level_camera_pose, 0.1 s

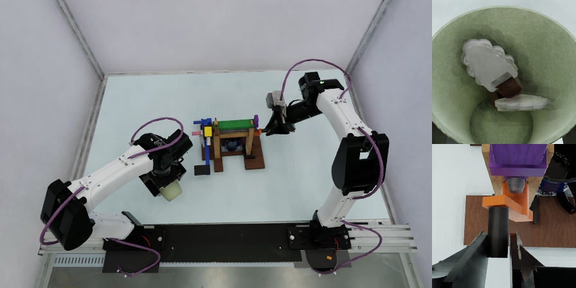R 153 783 502, -86 51 -6, -7 0 100, 13. L -185 852 340, -22 96 18, 74 4 67, 74. Camera 961, -2 87 50, 100 3 0
R538696376414551494493500600013 L454713335478596518574504567074

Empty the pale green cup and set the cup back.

R538696376414551494493500600000 L454712336481595524576499564050
